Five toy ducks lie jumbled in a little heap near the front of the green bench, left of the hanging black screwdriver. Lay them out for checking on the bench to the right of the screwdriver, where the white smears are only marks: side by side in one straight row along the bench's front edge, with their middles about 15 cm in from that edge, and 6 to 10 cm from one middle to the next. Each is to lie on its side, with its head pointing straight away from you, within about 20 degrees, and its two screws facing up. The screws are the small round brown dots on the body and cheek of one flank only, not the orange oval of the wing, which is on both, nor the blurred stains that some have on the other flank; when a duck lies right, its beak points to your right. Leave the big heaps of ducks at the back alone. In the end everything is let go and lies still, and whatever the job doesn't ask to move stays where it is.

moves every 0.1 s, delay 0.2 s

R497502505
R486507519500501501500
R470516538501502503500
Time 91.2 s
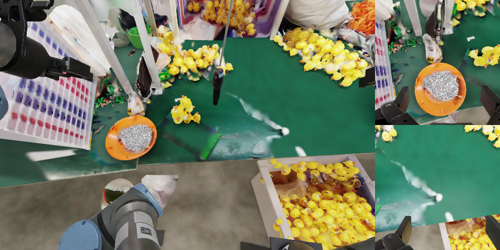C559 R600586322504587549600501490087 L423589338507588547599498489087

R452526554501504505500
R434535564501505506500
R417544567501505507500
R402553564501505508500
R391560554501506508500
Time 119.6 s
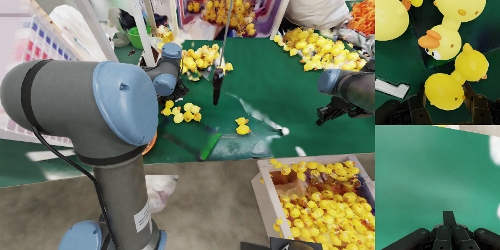C559 R630682354481597486403480486000 L463691390481598496426483435048

L500487500500500500460
L500482501
L500482500
L500482500
L500482500
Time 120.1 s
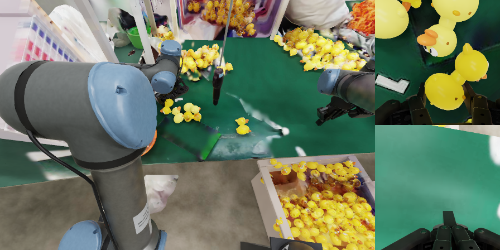C559 R630682354481597486403480486000 L463687390481598496426483435047

L500482501
L500485501
L500491501
L500496500
hold
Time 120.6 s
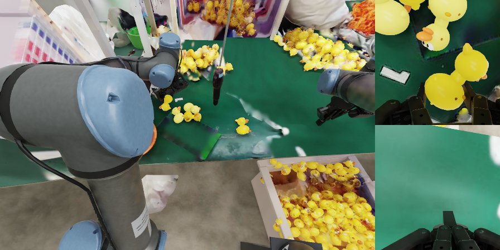C559 R630682354481597486403480486000 L463680390481598496426483435047

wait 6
L501500500500501500490
L504499498499503500490
L509498496499507499490
L516496493499512498490
L521495492499516497490
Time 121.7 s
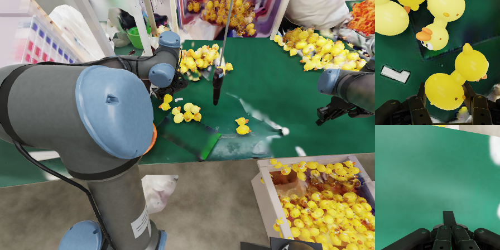C559 R630682354481597486403480486000 L464680389481598496424482438047

L525495489498519497490
L529494486498522496490
L532493483498525496490
L535492481499528496490
L536492480499530496490
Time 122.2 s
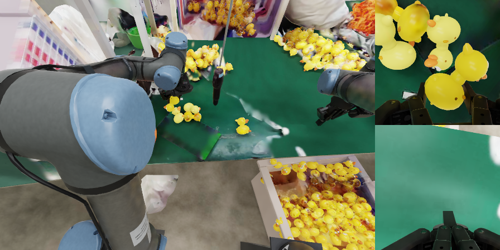C559 R630682354481597486403480486000 L473678385485599498409485461047

L538492477499532495490
L539491475498534495490
L541490472499535495490
L541490470499536496490
L540490468500537495490
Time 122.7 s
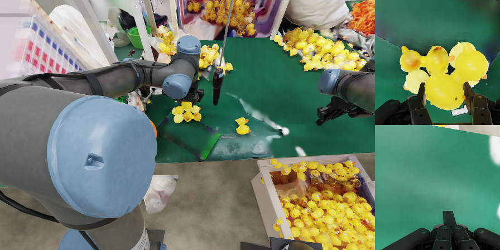C559 R630682354481597486403480486000 L490674375492600501401492509047

L539490467500537495490
L538490466501537495490
L537491466501537496490
L534491465502536496490
L532491465502535496490
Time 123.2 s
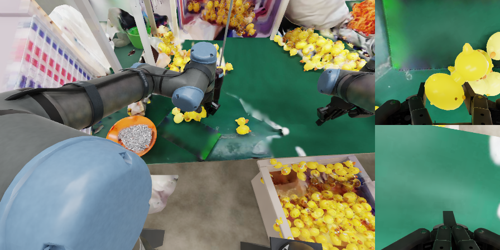C559 R630682354481597486403480486000 L508669361501600503422499563047

L530491465502534496490
L528492466502532496490
L525492468502530496490
L523493470502528496490
L520494472502525497490
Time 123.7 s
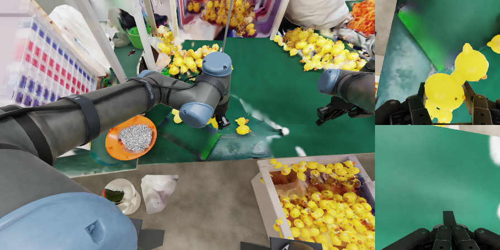C559 R630682354481597486403480486000 L522665345509600504465500594047

L517495475502522497490
L514495478502518498490
L512496483502515498490
L509497487502511498490
L506498492501507499490
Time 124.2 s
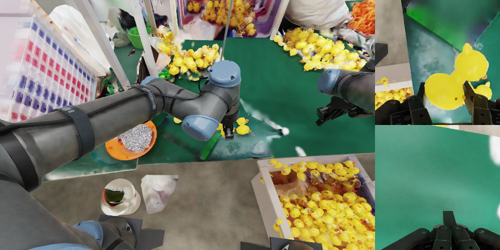C559 R630682354481597486403480486000 L530663334515599502501498600047

L503499496500503499490
L502500498
hold
hold
hold
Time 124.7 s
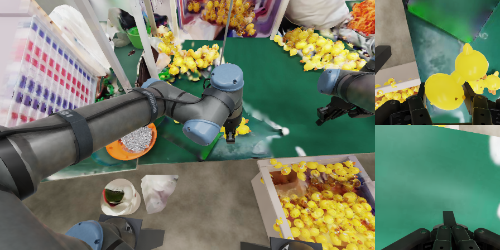C559 R630682354481597486403480486000 L532662331517599502509497600047

L505501504501503500490
L520506513502511500490
L540514525504521500490
L559524533505530500490
L569533535506534500490
L573540532506536500490
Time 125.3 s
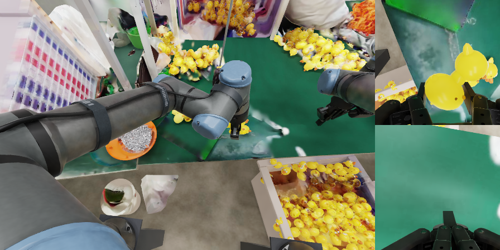C559 R630682354481597486403480486000 L540665338517599502525493597047

L568543525506533500490
L556540518505528500490
L537529510503518500490
L517514503501509500490
L505504499
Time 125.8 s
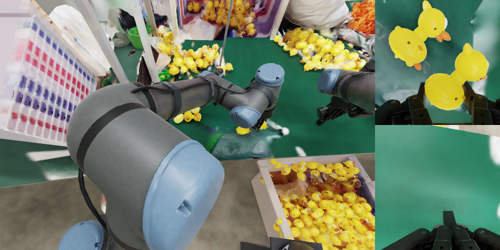C559 R630682354481597486403480486000 L570683352518598502570485570047

L502501498
L501501498
L501500498
L501500498
L502500499
L502500499
L502500499
L501501498
L501501498
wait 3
L501507499
L500513499
L500517500
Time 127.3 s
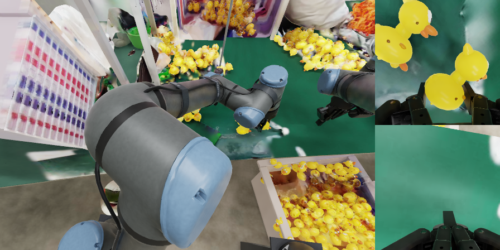C559 R630682354481597486403480486000 L572684352519598502572485568047

L500513500
L500509500
L500507500
L500506500
L500504500
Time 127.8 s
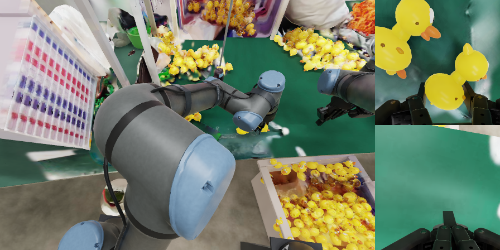C559 R630683354481597486403480486000 L572689352519598502572485568047

L500502500500500500514
L500502500500500500513
L500501500500500500513
L500500500500500500506
L498494499
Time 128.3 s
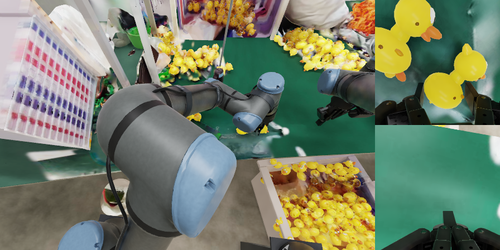C559 R630683354481597486403480486000 L572691352518598502572485568057

L497488499
L496483500
L497485501
L498485502501499499528
L498484502501499499528
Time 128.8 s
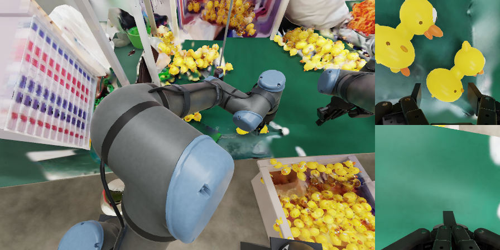C559 R630683354481597486403480486000 L571687351518598502572486568060

L497482502500499500526
L497482502500500500512
L498486503
L498492503
L498497502
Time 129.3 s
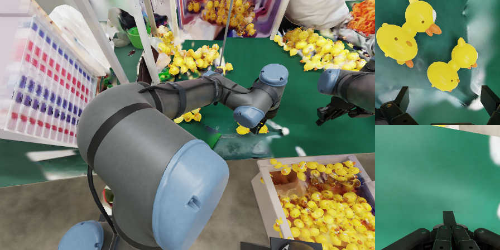C559 R630683354481597486403480486000 L571681351519598502572485568087

L498498502
L499498502
L499498503
L499498503
L499498503
L499498503
L499498502
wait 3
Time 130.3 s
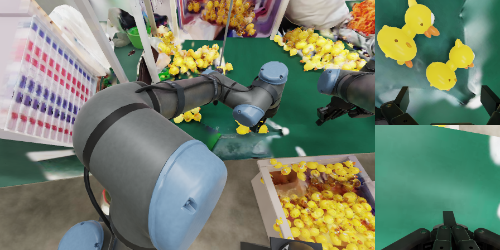C559 R630683354481597486403480486000 L570680351519598502572485568087

hold
L499500499500498500500
L497500499499495500500
L494500499498490500500
L492500500498485499500
L489500498497480499500
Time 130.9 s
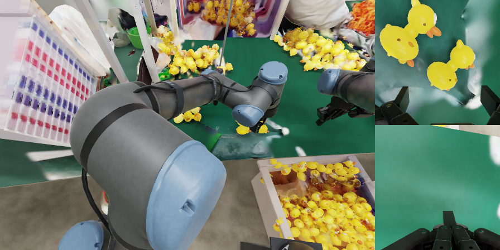C559 R630683354481597486403480486000 L570679351519598502569485571087

L487500498497476498500
L484500497496473498500
L483500497495471497500
L483500497495469497500
L483500497495469497500
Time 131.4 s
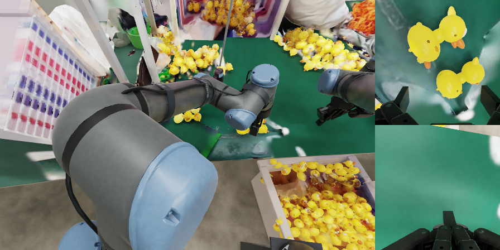C559 R630683354481597486403480486000 L564679350520598504539488591087

L482500496495469498500
L482500496495470498500
L483500495495471497500
L485500496495474497500
L486500496496477497500
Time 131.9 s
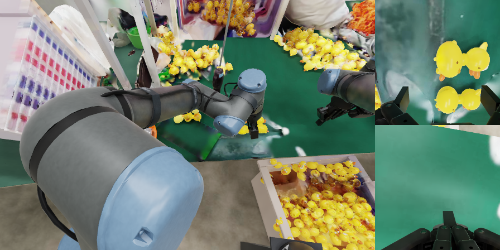C559 R630683354481597486403480486000 L555679348522597507487496599087

L489500497497481498500
L491501497498486498500
L495501498498491499500
L498501499499496500500
hold
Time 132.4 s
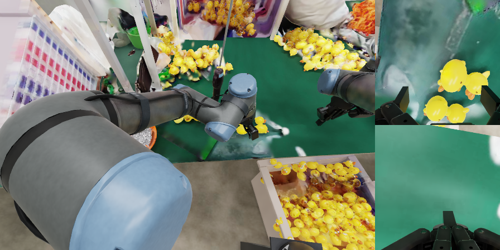C559 R630683354481597486403480486000 L550679346523597509461501592087

hold
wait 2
L499500500
L495500502499496499500
L489500506499491499500
L482499512498484498500
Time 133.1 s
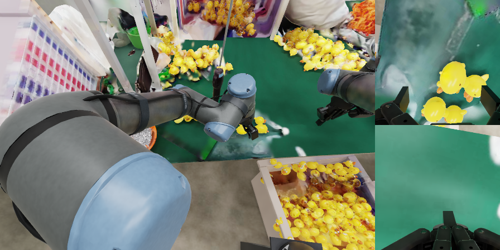C559 R630683354481597486403480486000 L550679346523597508458502591087

L476498515498480498500
L470498518497476497500
L466498519497472497500
L462499520496469496500
L458498520496466496500
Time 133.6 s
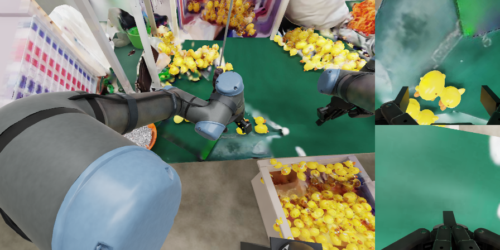C559 R630683354481597486403480486000 L540679352523597512435507575087

L455498520496464495500
L453498519496462495500
L451499517495461494500
L450499515495461493500
L450498514496461493500
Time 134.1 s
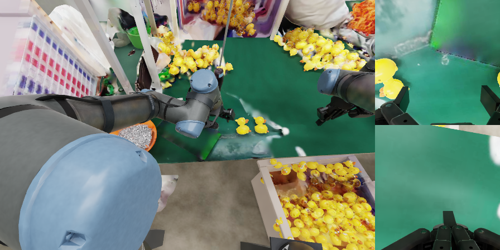C559 R630683354481597486403480486000 L521678360522596518406516529087

L451498512496461493500
L452499509496462493500
L454499507497463492500
L457499505497465493500
L460499504498467493500
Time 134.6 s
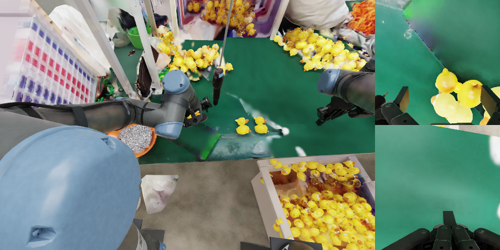C559 R630683354481597486403480486000 L498678365519595525409527468087

L463500502498470493500
L467500501498474494500
L472500500498478495500
L478500500499482496500
L483500499500486496500
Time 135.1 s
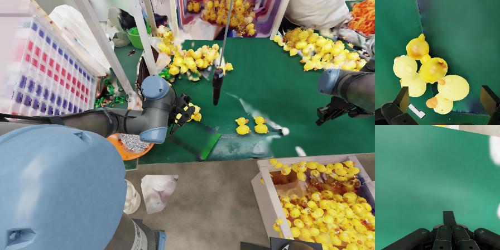C559 R630683354481597486403480486000 L482678366516594530438533429087

L490499500500491498500
L495499500500496499500
hold
hold
hold
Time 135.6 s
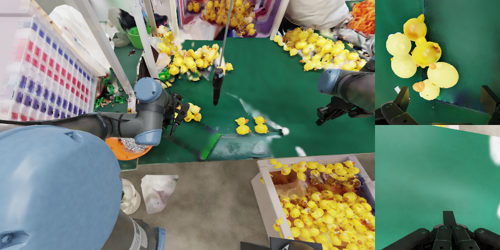C559 R630683354481597486403480486000 L476677365515594532452535420087

hold
R502498499500500501540 L500505501499500500482
R504496498500500502540 L501509502499500500482
R507493498500500503540 L502512504499500500483
R507493498500501503540 L502512504
R507493498500501503540 L503512504
